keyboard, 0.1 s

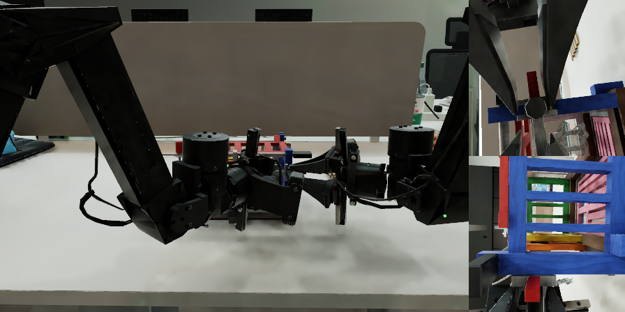R 105 245 627, -91 7 41, 9 100 3, 23. L 67 243 632, 63 8 78, -13 99 0, 19. Camera 343, 0 32 95, 100 0 0

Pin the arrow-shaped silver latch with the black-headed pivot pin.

R> d12 f1 s3 e1 L> a7 r1 s8
